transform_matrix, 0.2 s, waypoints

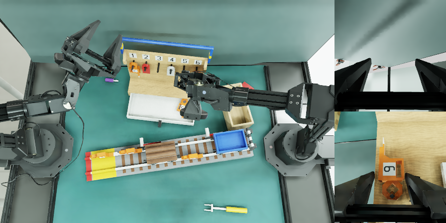R 240 -98 163, 62 -9 -78, 15 99 1, 45. L 214 164 469, 76 -52 39, 1 61 79, 66. Camera -198 26 1035, 33 -2 -94, -1 -100 1
right matrix: -0.773 0.154 0.616 0.240 0.124 0.988 -0.091 -0.098 -0.622 0.006 -0.783 0.163; gripper: 0.045
left matrix: 0.649 0.011 0.761 0.214 0.596 0.615 -0.516 0.164 -0.474 0.788 0.393 0.469; gripper: 0.066

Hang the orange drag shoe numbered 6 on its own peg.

right matrix: -0.777 0.146 0.612 0.226 0.120 0.989 -0.084 -0.095 -0.618 0.008 -0.786 0.177; gripper: 0.046
left matrix: 0.648 0.010 0.761 0.214 0.596 0.615 -0.516 0.164 -0.473 0.789 0.393 0.469; gripper: 0.067
